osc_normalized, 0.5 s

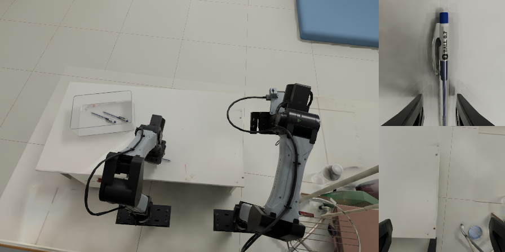R 278 -229 577, 48 1 -88, 4 -100 1, 98. L 234 165 291, 0 0 -100, 98 -19 0, 34. Camera -104 16 1258, 46 2 -89, 6 -100 1

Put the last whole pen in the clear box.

[0.000, 0.000, 0.000, 0.000, 0.000, 0.000, -1.00, -0.001, 0.001, 0.007, -0.001, 0.000, -0.006, 1.00]
